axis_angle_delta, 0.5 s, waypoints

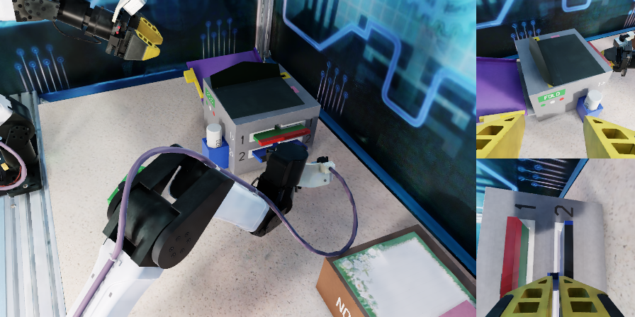R 544 35 81, 58 78 -21, 3 -27 -96, 2. L 331 267 261, 84 -34 -42, -37 -93 0, 45. Camera 160 -514 658, 32 67 -67, 91 -41 3

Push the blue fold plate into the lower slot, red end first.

right position: 0.4 -1.2 -0.9; rotation: -0.40 0.91 -0.11 1.7; gripper: 0.2
left position: 0.0 0.0 0.0; gripper: 4.7
